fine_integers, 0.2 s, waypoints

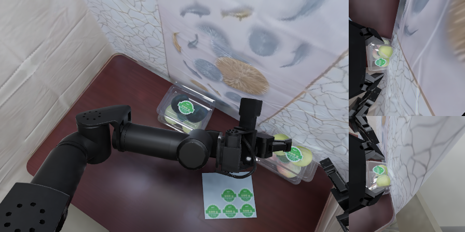R 505 -261 236, 70 46 -54, 1 -76 -64, 85. L 500 -94 235, 65 -48 -59, 1 -77 64, 85. Camera 178 53 980, 28 18 -94, 53 -85 0
50493,-26149,23608,-22847,3329,-9372,8472,50015,-9357,23481,23196,3185,8551,8508

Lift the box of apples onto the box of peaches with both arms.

done
